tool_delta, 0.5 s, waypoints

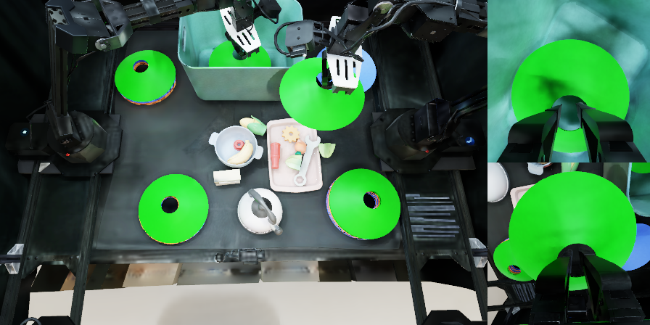R 180 542 352, -11 99 1, 8 0 100, 7. L -1 708 563, 10 99 6, 49 1 -87, 17. Camera 814, 1 95 31, 100 -1 0

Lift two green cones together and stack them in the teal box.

R505505498500501501538 L497506517500501502528
